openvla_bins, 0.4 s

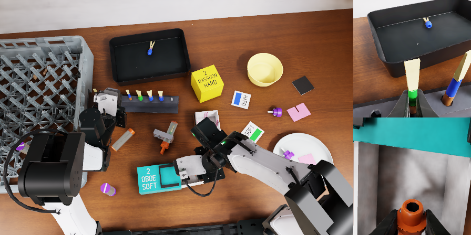R 65 163 888, -32 42 85, -28 -90 34, 25. L -187 -63 944, 21 -73 65, 98 20 -9, 8. Camera 915, -1 -36 -93

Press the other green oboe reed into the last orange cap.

128 128 128 128 128 128 57 128 128 128 128 128 128 6
